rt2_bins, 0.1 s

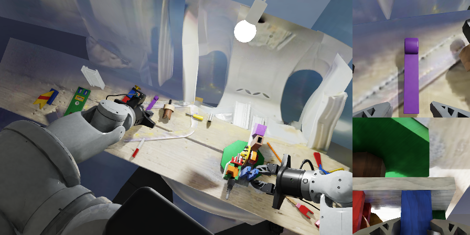R 312 -78 97, -20 68 -70, -96 -29 0, 22. L 309 321 26, 55 2 -83, 4 -100 0, 27. Camera 78 26 972, 27 19 -94, 59 -81 0

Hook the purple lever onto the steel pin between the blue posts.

0 128 128 128 128 128 128 255 129 128 128 128 128 128 162
